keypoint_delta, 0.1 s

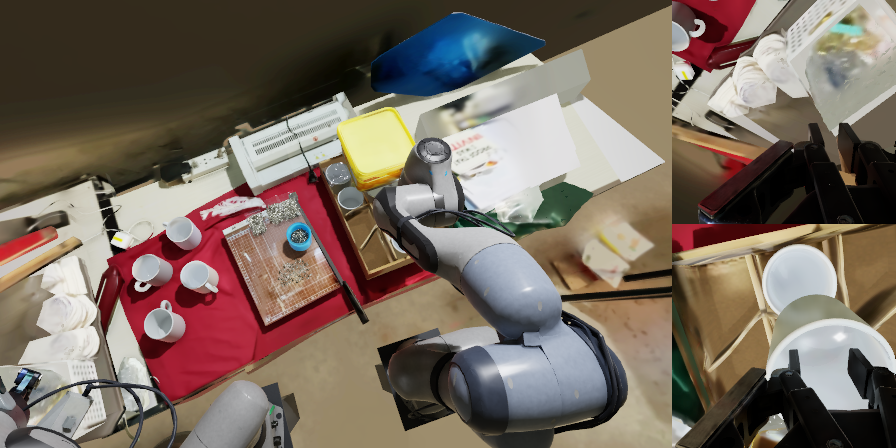R 189 1009 406, -2 100 0, -98 -2 -22, 43. L -557 742 -50, -46 86 19, -38 1 -93, 20. Camera 1200, 0 94 35, 100 0 0

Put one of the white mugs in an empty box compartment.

R550505579544499499464501504 L500500500498500496501500504
